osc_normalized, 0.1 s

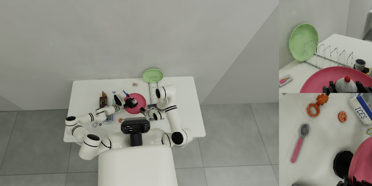R 323 -59 115, 43 32 -84, 67 51 54, 6. L 399 -5 157, 44 -74 -50, -86 -51 -1, 49. Camera -187 -10 1438, 46 -3 -89, -9 -100 -1

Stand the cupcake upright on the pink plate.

[0.000, 0.000, 0.000, 0.000, 0.000, 0.000, 1.00, 0.002, -0.005, -0.026, 0.010, 0.000, -0.001, -0.37]
